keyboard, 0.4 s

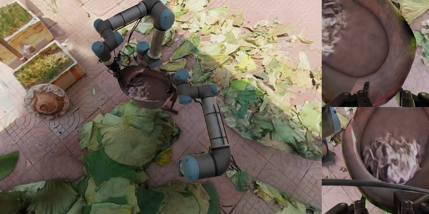R -301 1168 651, 23 97 -5, 12 -8 -99, 48. L 87 1169 504, -10 99 7, 93 6 36, 47. Camera 1712, 0 95 32, 100 0 0

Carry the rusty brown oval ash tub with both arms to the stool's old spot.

R> d22 s6 x40 L> d22 s8 x40
